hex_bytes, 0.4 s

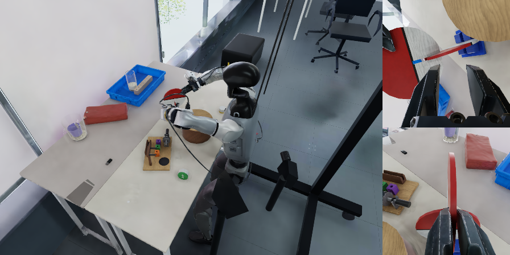R -48 782 1055, -87 42 -27, -29 1 96, 5. L -63 815 934, 14 61 78, -9 80 -60, 25. Camera 966, 1 70 71, 100 -1 0

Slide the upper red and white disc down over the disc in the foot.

77C7FE83D800800800FFF800800800800800800B06
